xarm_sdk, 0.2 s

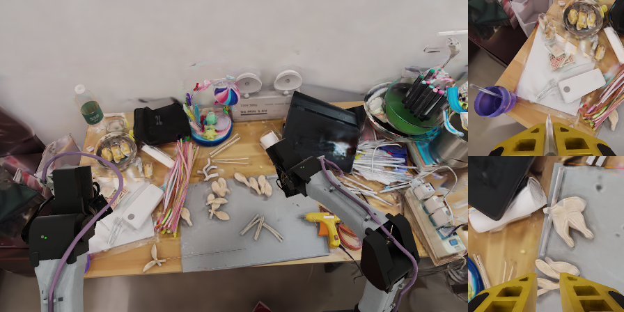R 406 -144 133, 47 -11 -88, -87 -26 -43, 16. L 259 369 339, 52 33 -79, 55 -83 1, 5. Camera -49 50 1061, 50 -3 -87, -6 -100 0
right.set_servo_cartesian([405.8, -143.8, 132.9, -154.1, -12.7, -79.2])
right.set_gripper_position(146)
left.set_servo_cartesian([258.6, 368.6, 338.9, 179.1, -37.9, 34.1])
left.set_gripper_position(44)

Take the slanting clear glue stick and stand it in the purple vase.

right.set_servo_cartesian([405.4, -167.8, 116.7, -165.8, -7.5, -86.7])
right.set_gripper_position(144)
left.set_servo_cartesian([236.3, 399.1, 339.2, 179.9, -37.5, 34.3])
left.set_gripper_position(0)
